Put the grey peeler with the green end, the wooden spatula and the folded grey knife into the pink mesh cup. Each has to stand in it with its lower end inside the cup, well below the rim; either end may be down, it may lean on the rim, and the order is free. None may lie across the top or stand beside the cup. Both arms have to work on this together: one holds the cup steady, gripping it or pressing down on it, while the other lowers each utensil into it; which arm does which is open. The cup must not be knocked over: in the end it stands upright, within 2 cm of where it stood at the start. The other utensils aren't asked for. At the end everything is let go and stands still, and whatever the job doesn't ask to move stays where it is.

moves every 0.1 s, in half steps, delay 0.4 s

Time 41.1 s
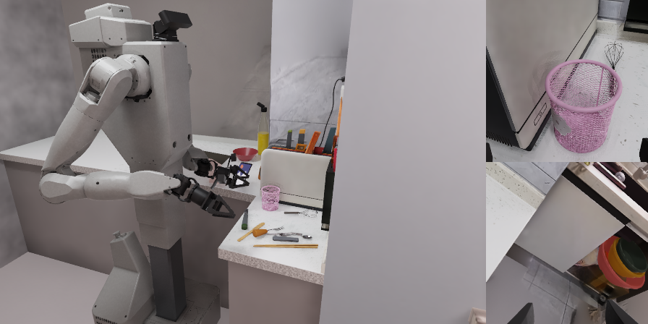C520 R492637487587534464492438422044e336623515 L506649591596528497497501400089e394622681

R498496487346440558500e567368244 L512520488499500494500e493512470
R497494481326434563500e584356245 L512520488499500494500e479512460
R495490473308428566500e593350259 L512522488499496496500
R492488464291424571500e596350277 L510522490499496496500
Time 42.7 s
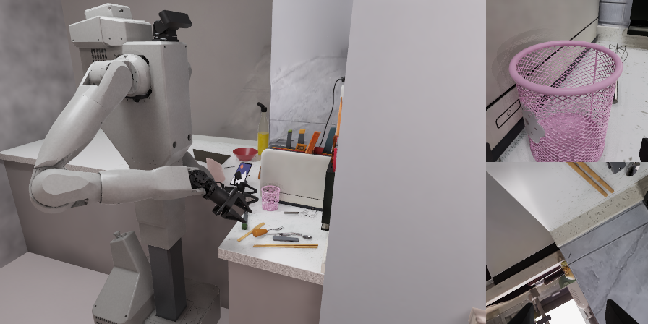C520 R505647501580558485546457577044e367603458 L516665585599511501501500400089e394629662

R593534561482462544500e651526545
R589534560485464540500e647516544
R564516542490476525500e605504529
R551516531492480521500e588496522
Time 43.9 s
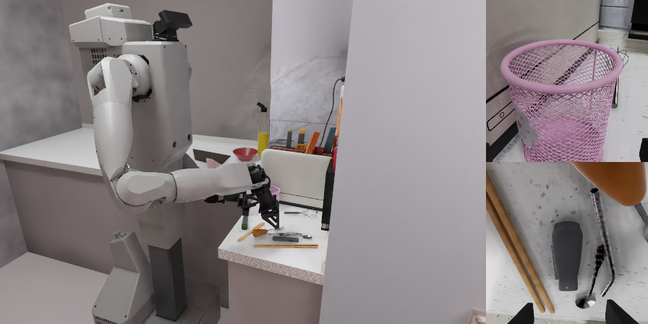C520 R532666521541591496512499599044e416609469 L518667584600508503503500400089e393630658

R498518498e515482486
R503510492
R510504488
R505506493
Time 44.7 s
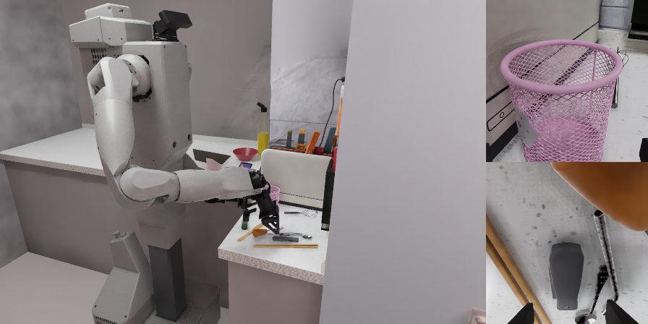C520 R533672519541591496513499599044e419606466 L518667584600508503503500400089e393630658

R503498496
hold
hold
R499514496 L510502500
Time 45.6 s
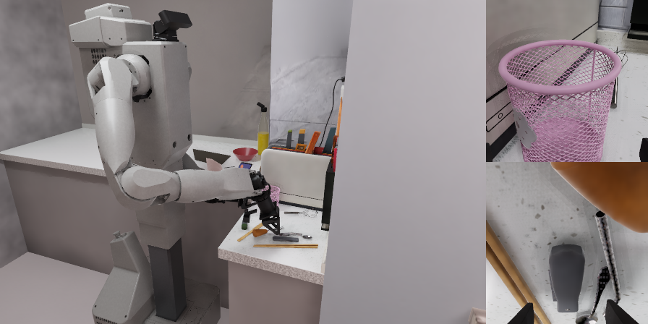C520 R533673519541591496513499599044e420605466 L518667584600508502502500400089e393630657

R501516506e508496499 L531504497e500506453
R501514506e508496499 L528502503500496500500e492502452
R499508504500500500460 L510506504498494502487
R500500500 L500500500500500500500
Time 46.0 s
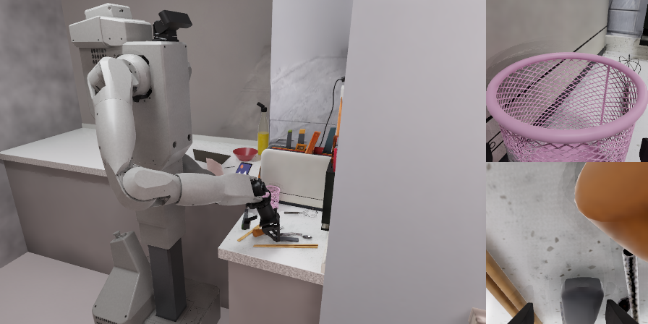C520 R533679517541591495514500599044e420606467 L527668585600507505505500400089e394632649

R500500500500500500516 L500500500500500500507
R500500502500500500521 L500502500500500500508
R500502502500500500518 L498504500500500502506
R499502504
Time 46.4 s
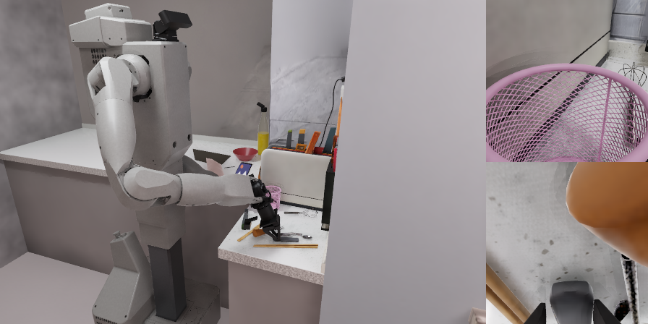C520 R534680517542591495515499599026e420606467 L532667585600506507507500400082e395633643

R499500504
R499500506 L498504502
R495502505500492500492 L500506502
R491504505500484500492 L500506500
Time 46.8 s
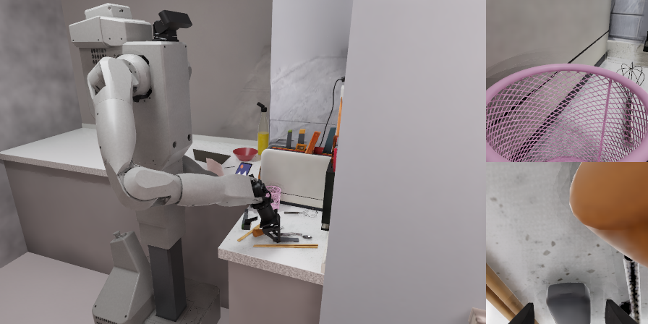C520 R534680517542591495515499599043e420606467 L532667585600506506507500400088e395633643

R492508499498486502494 L502506500
R497508491498494502500 L502508500e493500481
R501502496498498500465 L502506500500500500488e493500483
R499502496498498500466e505492493 L500502502500498500488
R498502498500500500477e505492493 L497500495500500500494
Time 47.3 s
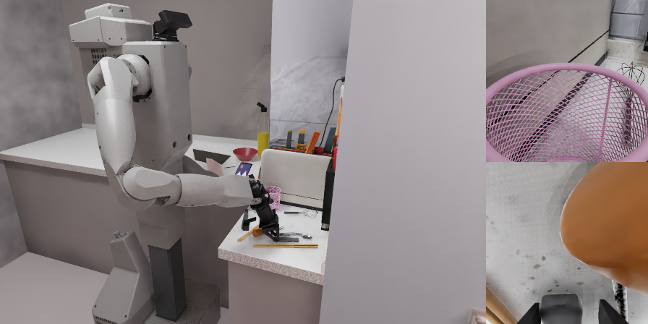C520 R532681519542591498509498600035e420605466 L532667585600507506507499400088e395633642

R499502496498500500477 L498500498500500500495
R501502496500500500477 L498500498500500500495
L498500498500500500495
R498488498 L500500498500500500505
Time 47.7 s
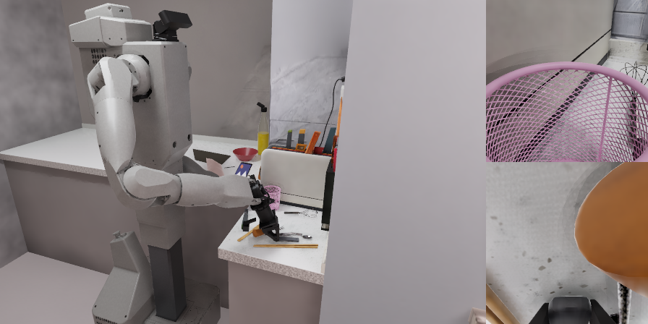C520 R533681519542591498506499600024e420604465 L533668585600506506506500400082e394633641

R500472498
R498452512507506507490
R499434528514514515490
R505444529510510510490
R502452547512508510490e528488503
R492452557517514517490e533488506
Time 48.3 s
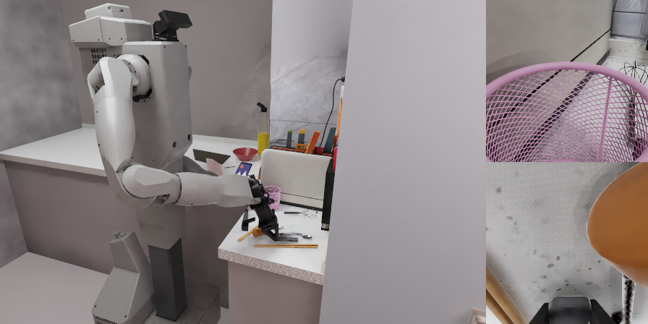C520 R532680518541591498507499600024e420603464 L533668585600506506506500400082e394633641

R500454549516512513490
R509448550516512511490
R502448557517518517490
R501460553514512513490
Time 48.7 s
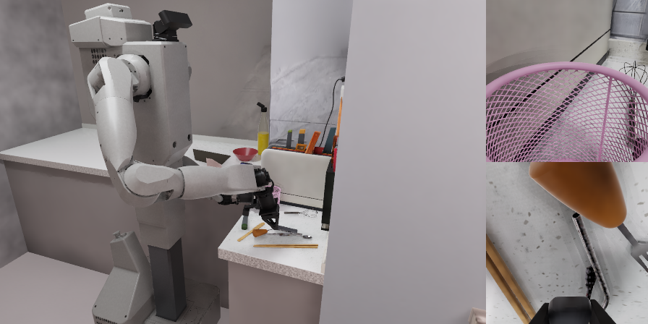C520 R530669523529596503518492598024e423602465 L533668585600506506506500400082e394633641

R504460560516512511490
R497456560519518518490
R502464545514514513490
R505464554516512513490
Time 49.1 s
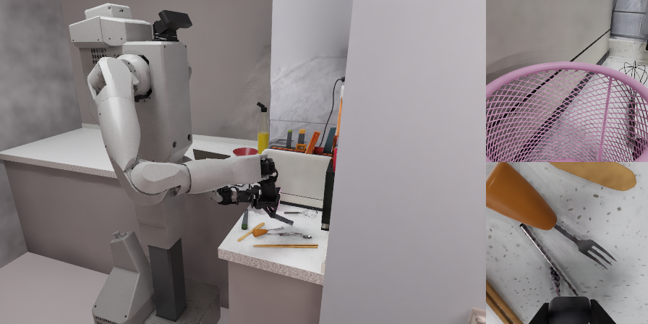C520 R529661532519598510531484594024e428602467 L533668585600506506506500400082e394633641

R500460559519518520490
R502470547514512513490
R505468554514512513490e530490515
R499462561519518522490e536488516
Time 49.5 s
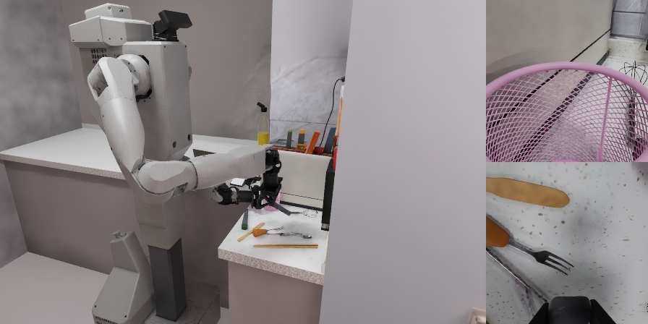C520 R528653542510598520542478588024e433603472 L533668585600506506506500400082e394633641

R507454564522522522490
R510452571523522520490
R504462570522522524490
R500466569522522524490e528494523
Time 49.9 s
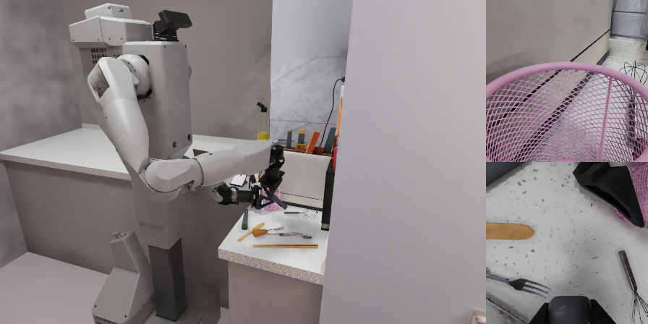C520 R527648551500595530556475579024e437603476 L533668585600506506506500400082e394633641

R500472569524522525490e523494518
R504472560522522524490
R510470557521522522490
R505474564522522522490
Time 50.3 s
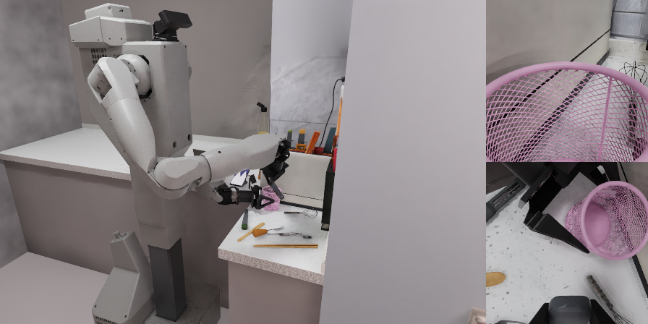C520 R528639563490588546572475564024e443603481 L533668585600506506506500400082e394633641

R499486565524522525490
R498496559522518524490e502512525
R497500540514512515490e505502509
R501498527508510512490
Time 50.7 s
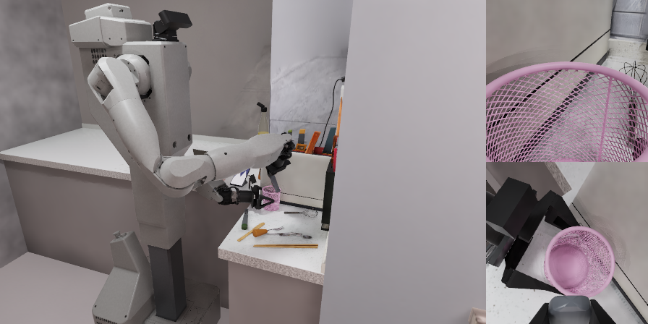C520 R530633574485578561586480547024e445604486 L533668585600506506506500400082e394633641

R508492524510512510490
R505496529512512510490
R497502530510508510490
R494504521506504509490
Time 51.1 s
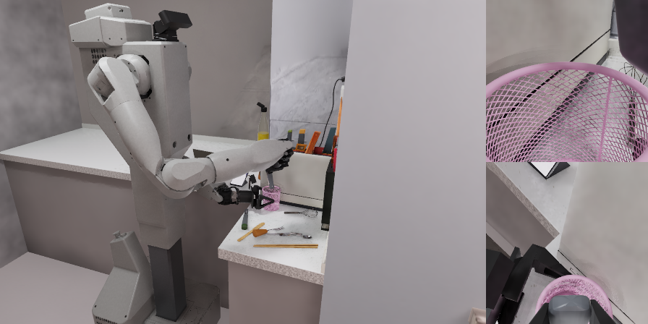C520 R528634583482567572593488535024e445608491 L533668585600506506506500400082e394633641

R501502516508508510490
R508502514512512512490
R508506512514514513490
R503510515512510512490
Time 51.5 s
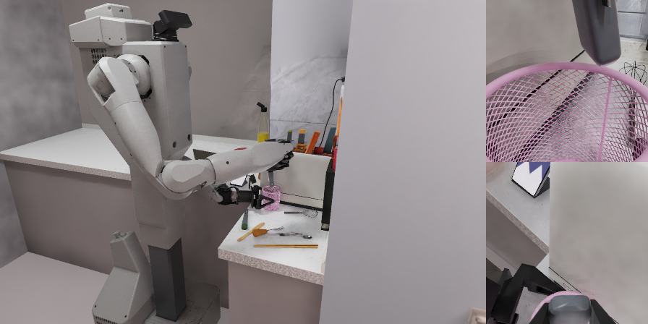C520 R529633587483561577596492527024e444610493 L533668585600506506506500400082e394633641

R498508512507504507490
R498500510
R501494506
R503490507
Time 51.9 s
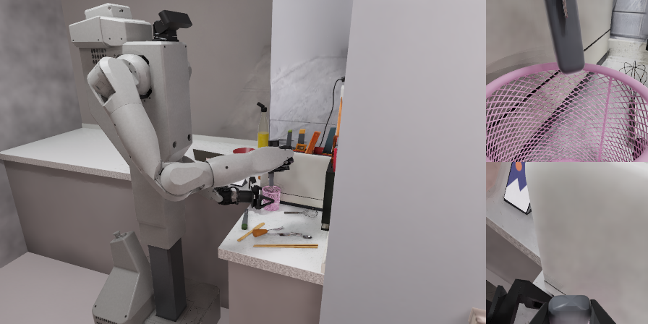C520 R531634588485554583598498519024e442612496 L533668585600506506506500400082e394633641

R503490507
R503490507
R501492504
hold
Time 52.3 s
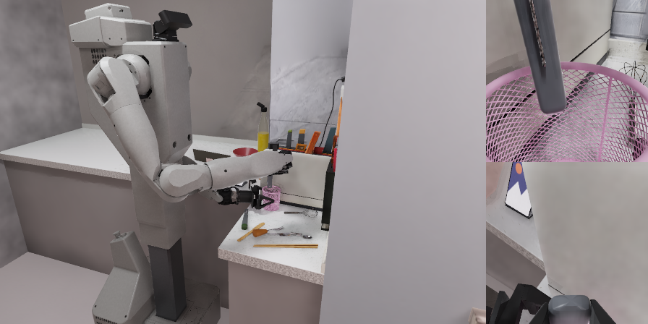C520 R530636589485552584598500518024e441613497 L533668585600506506506500400082e394633641

hold
hold
hold
R500518500
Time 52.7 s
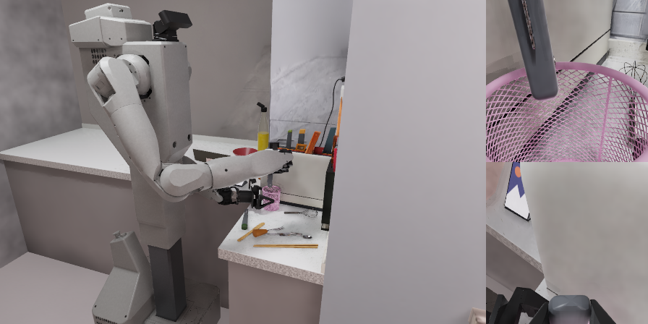C520 R530635590485552584598500518024e441613497 L533668585600506506506500400082e394633641

R500536502
R500558502
R496568501
R493560503
R496546501
R498538500
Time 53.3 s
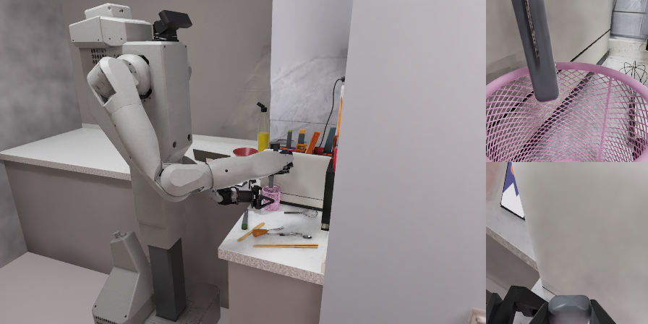C520 R532637590486551585598499517024e441614498 L533668585600506506506500400082e394633641

R500534500
R498530502
R498526502
R496522501
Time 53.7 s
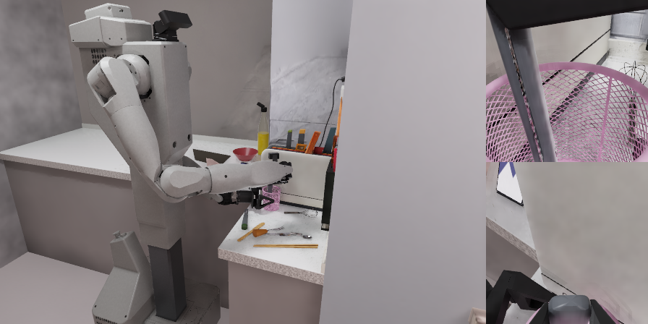C520 R531648590485551585598500517024e440615500 L533668585600506506506500400082e394633641

R498522500
R498522500
R496522499
R496518501
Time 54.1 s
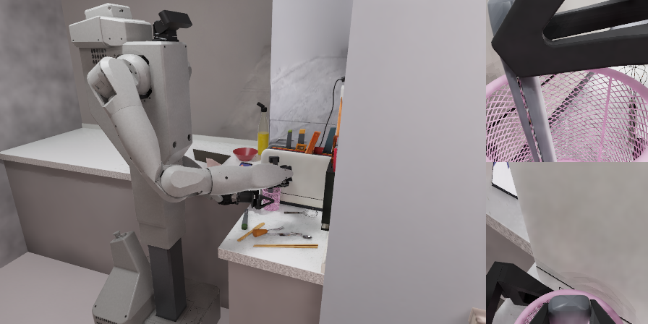C520 R531652590485551585599500517024e440616501 L533668585600506506506500400082e394633641

R496512501
R498508502
R498506500
R498506500
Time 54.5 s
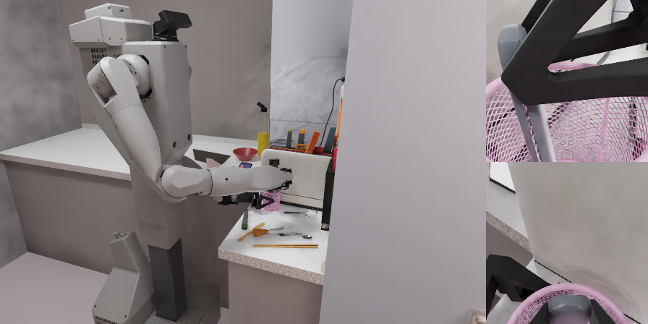C520 R531655590485551585599500517024e440616502 L533668585600506506506500400082e394633641

R498506500
R498506500
R498506500
R498504500
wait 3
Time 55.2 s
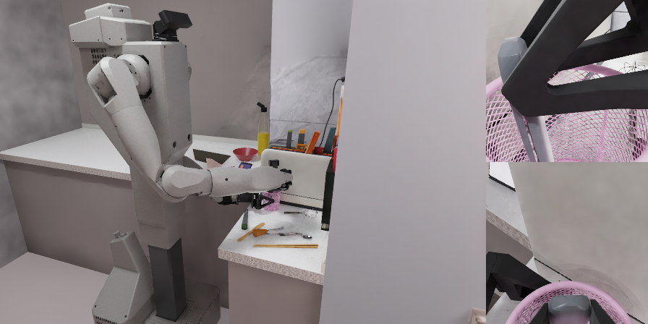C520 R531656590485551585598499517024e440616503 L533668585600506506506500400082e394633641

hold
R500500500500500500514
R500500500500500500511
R500500500500500500510
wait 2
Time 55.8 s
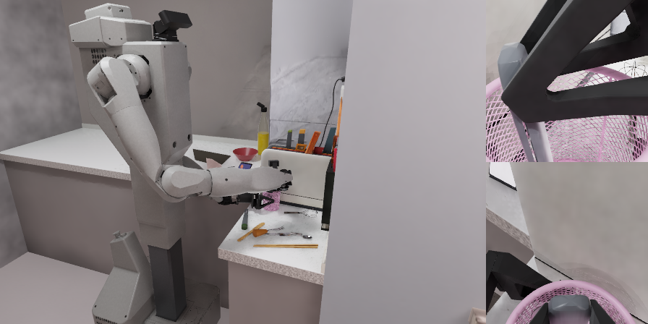C520 R531656590485551584598500517024e440616503 L533668585600506506506500400082e394633641

hold
R503488480
R507474461
R499468439498508500500
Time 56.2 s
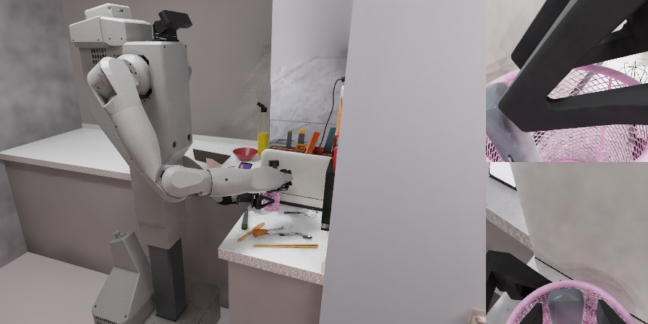C520 R531656590485551584598500517033e440616502 L533668585600506506506500400082e394633641

R495462426498514500500
R485466424498516502500
R472486426498520502500
R464502427498524502500
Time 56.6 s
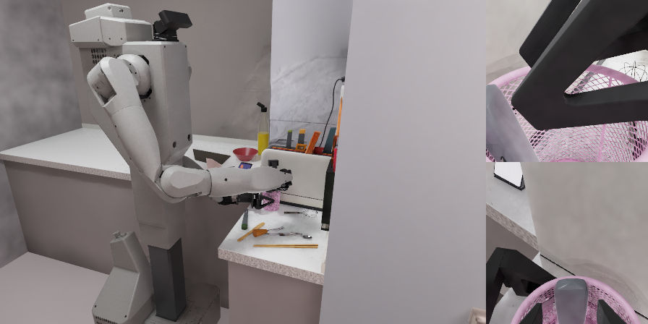C520 R531654587485552584598500518033e439616500 L533668585600506506506500400082e394633641

R456508427499524504500
R470508452499514504500
R472510450497516504500
R471506446498522502500
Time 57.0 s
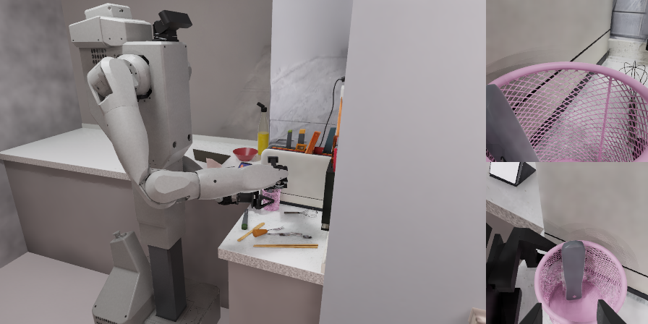C520 R530647575495553585600498507033e432616490 L533668585600506506506500400082e394633641

R461506432500524502500
R469518448497514504500
R466520453497514504500
R468512450500520502500e430504484
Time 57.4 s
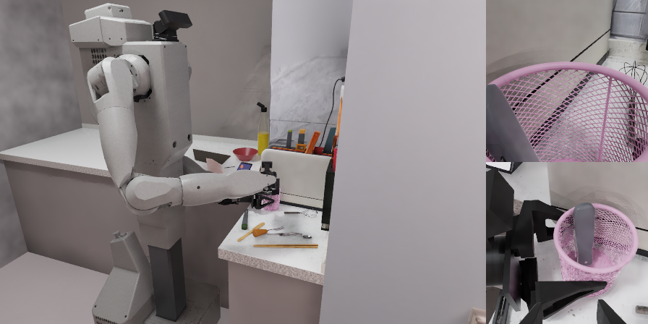C520 R523648564507554584600499492033e418617481 L533668585600506506506500400082e394633641

R460512436500524502500e414502479
R466524451497516506500
R463524459499514506500
R466514453500520500500
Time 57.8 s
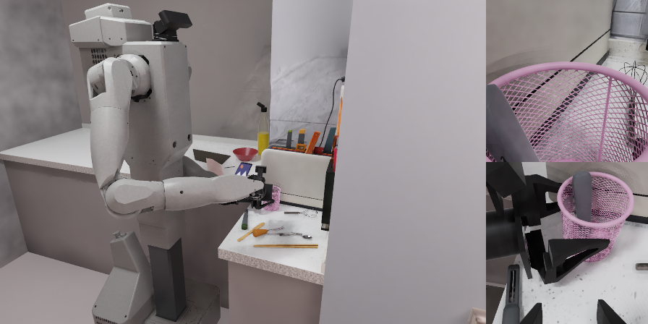C520 R518649554518554582598499479033e405617475 L533668585600506506506500400082e394633641

R462516437498526500500
R464524453497514506500
R463526459499514506500
R468518452500520502500
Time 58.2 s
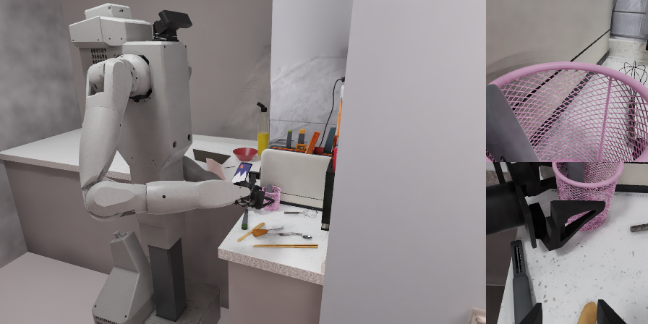C520 R513652544529555578594499466033e393617472 L533668585600506506506500400082e394633641

R460524438498524502500
R463530457497514504500
R465530465499514504500
R474528465500518500500
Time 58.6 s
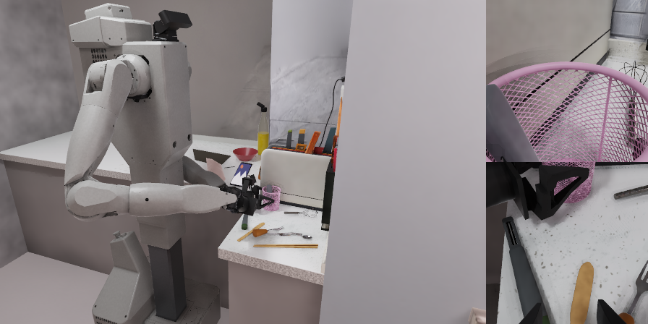C520 R507655534539556573589499454033e381615470 L533668585600506506506500400082e394633641

R473530459500520500500
R469534466499516504500
R481520482501508504500
R491518492
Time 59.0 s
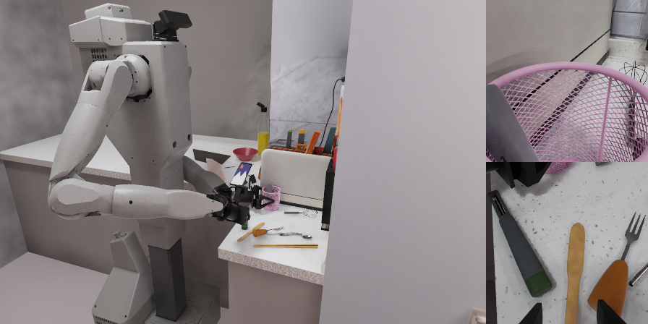C520 R502660525548557566582499442033e371613468 L533668585600506506506500400082e394633641

R501518494
R503522494e502510513
R502518498e502512514
R501514504
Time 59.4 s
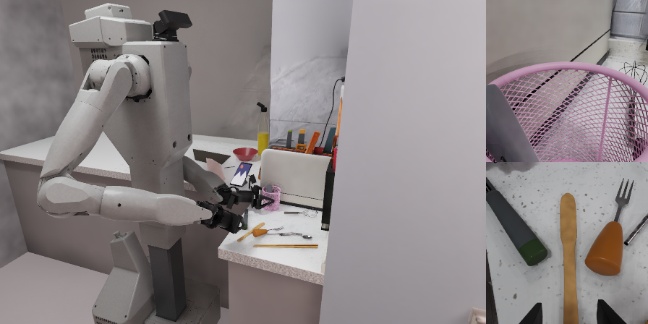C520 R497666520553558562576500435033e364612469 L533668585600506506506500400082e394633641

R502514500
R501516496
R501516496
R500510500
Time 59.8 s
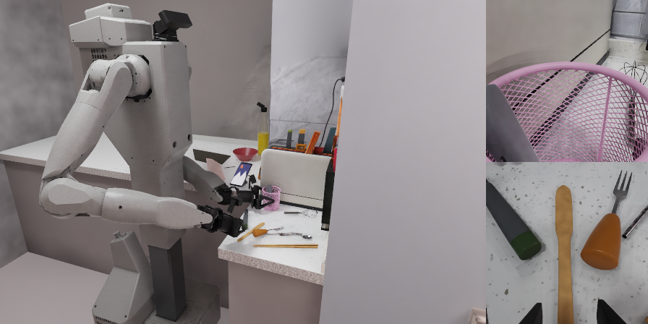C520 R498669519553558562576500435033e364614471 L533668585600506506506500400082e394633641

R500504500
hold
hold
hold
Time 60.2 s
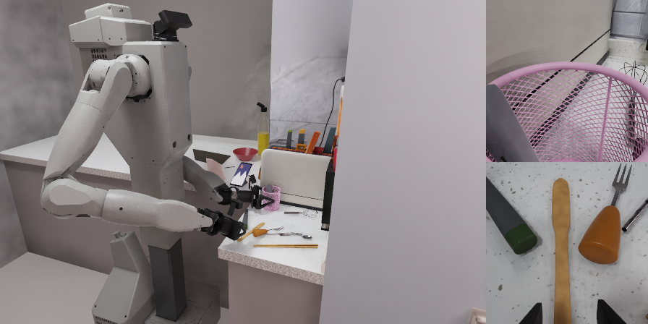C520 R498672519554558561576499435033e364614471 L533668585600506506506500400082e394633641

R501512506500498500500
R503524515500496500500
R503530515500496500500
R506524511
R506518501
R504514499
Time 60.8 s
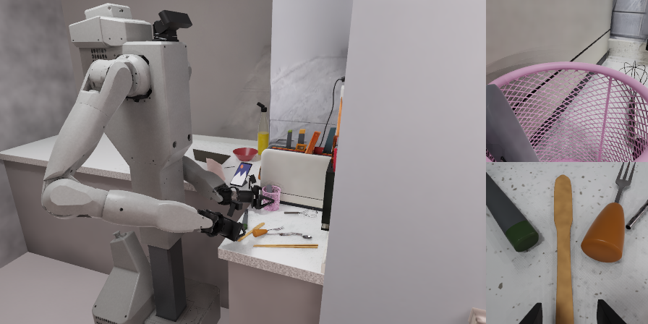C520 R498673519553558562576499435033e364615472 L533668585600506506506500400082e394633641

R502510500
R500510502
R500510502
R502510500
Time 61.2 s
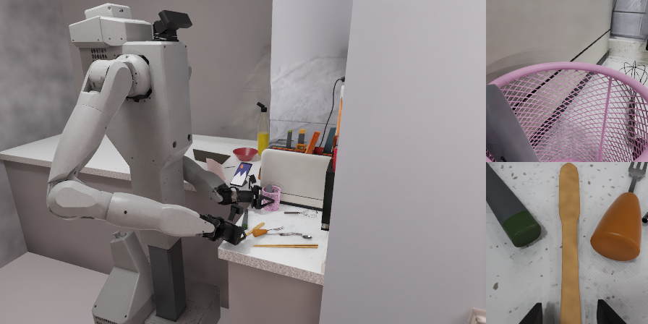C520 R498679521552558563577500436033e366617474 L533668585600506506506500400082e394633641

R500510500500500500467
R498508502498500502467
R500508498498500502482
R499508496
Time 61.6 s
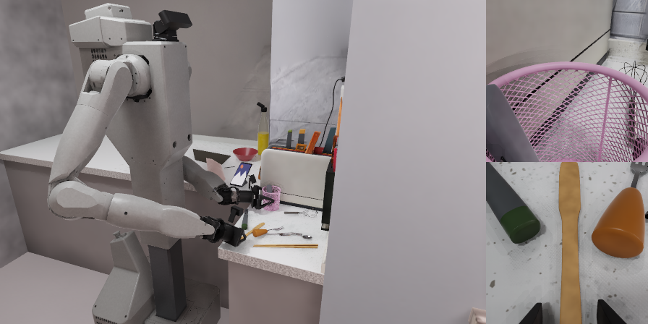C520 R498680521552557563577499437033e367617475 L533668585600506506506500400082e394633641

R498506498
R498506498
R499504496
R498488498
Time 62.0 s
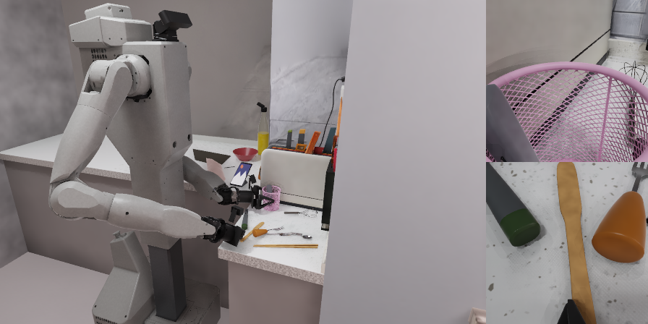C520 R499680522552557564578499438000e368617475 L533668585600506506506500400082e394633641

R498470498
R509450494490490496500
R520438489483480493500
R535428484475476490500
R545420486471474489500
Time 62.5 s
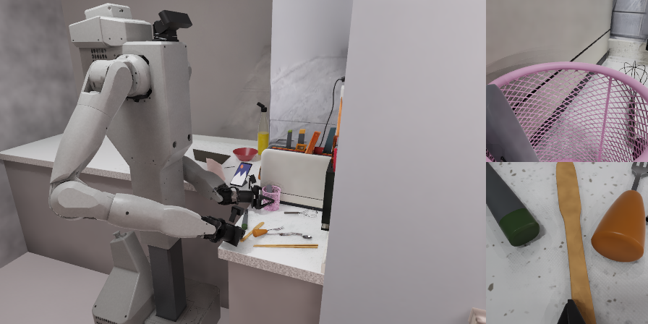C520 R499680522551558563578500437000e368617474 L533668585600506506506500400082e394633641

R543422495471470489500
R542424503473470489500
R545424508473472489500
R547424512471472491500
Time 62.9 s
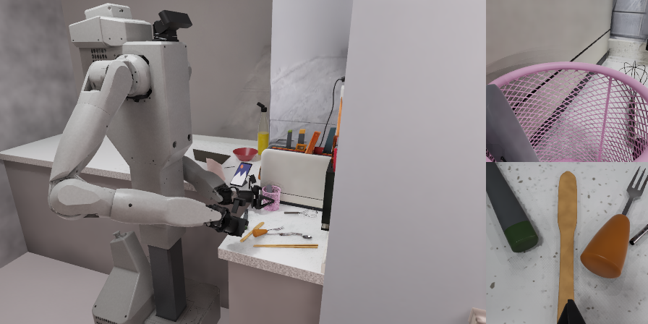C520 R501671520545566561585490448000e372613468 L533668585600506506506500400082e394633641

R547424520473470489500
R548422525473470489500
R549424533473472489500
R548426539473470489500
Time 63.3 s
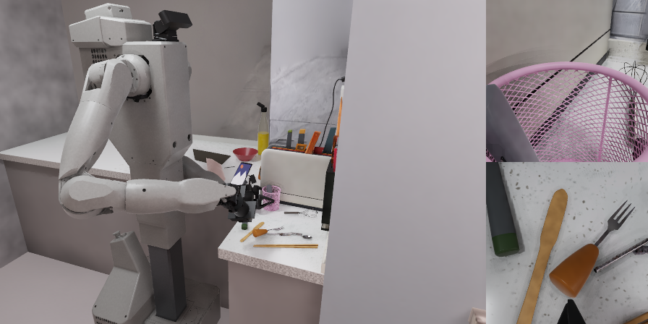C520 R508659521536575555592477469000e384609462 L533668585600506506506500400082e394633641

R547428545473470489500
R547430547473470489500
R545430555473470489500
R543434558473470489500
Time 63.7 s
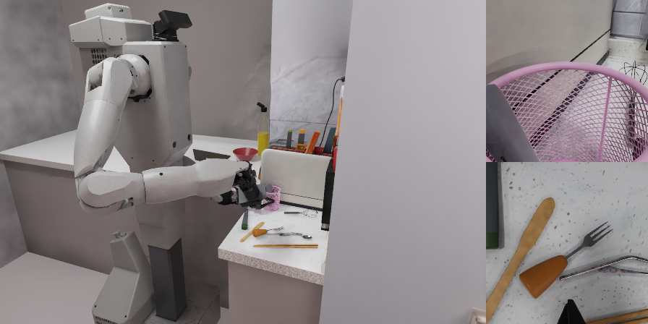C520 R516648525530584545595470494000e399605459 L533668585600506506506500400082e394633641

R540436562475468490500e589484528
R538440563475468490500e588482532
R535446567475470490500
R533452569475470492500
